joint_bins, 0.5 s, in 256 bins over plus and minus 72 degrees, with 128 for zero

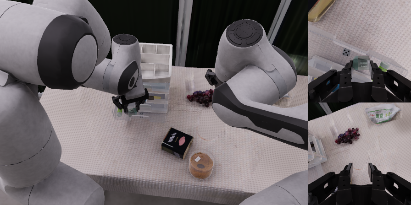R joints 32 -42 -14 -163 -34 137 17, 376 -161 288, 37 -10 -92, -35 -94 -4, 32. L joints -20 3 7 -151 -1 154 97, 416 151 97, 0 0 -100, -42 91 1, 31. Camera -197 3 910, 62 6 -78, 10 -99 0

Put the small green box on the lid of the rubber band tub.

127 130 114 152 141 97 111 96 128 115 128 129 131 114 126 0
